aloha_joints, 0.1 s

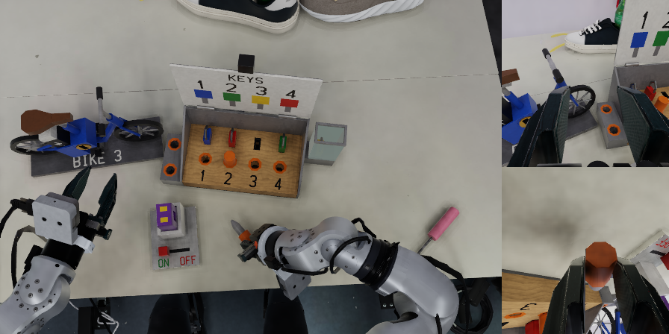R joints -50 -60 47 -27 -58 -57 39, 217 -47 44, 19 43 -88, -62 75 24, 20. L joints -4 54 29 -48 -83 53 19, 298 166 205, 93 -30 -20, -31 -95 0, 36. Camera 133 -46 835, 27 -1 -96, -3 -100 0
[-0.068, 0.950, 0.504, -0.830, -1.453, 0.929, 0.333, 0.43, -0.865, -1.050, 0.813, -0.472, -1.009, -0.987, 0.681, 0.24]

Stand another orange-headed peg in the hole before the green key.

[-0.068, 0.950, 0.504, -0.830, -1.453, 0.929, 0.333, 0.44, -0.816, -1.090, 0.752, -0.409, -0.909, -0.905, 0.637, 0.00]
